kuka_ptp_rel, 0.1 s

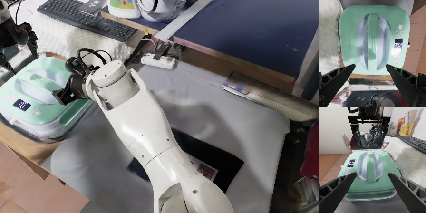R joints -36 -96 22 -70 32 32 30, 371 337 176, -1 88 -47, 100 1 0, 82. L joints 112 33 -83 -82 -35 -5 -65, 360 514 190, -1 0 -100, -99 -10 1, 82. Camera 118 -158 712, 50 33 -80, 55 -84 0

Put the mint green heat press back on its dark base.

R: PTP_REL {A1 0.15, A2 1.99, A3 0.71, A4 -2.87, A5 0.53, A6 1.48, A7 0.35}
R: GRIP(82.4)
L: PTP_REL {A1 -0.62, A2 -0.41, A3 -0.32, A4 -0.02, A5 0.55, A6 0.24, A7 -0.97}
L: GRIP(82.1)
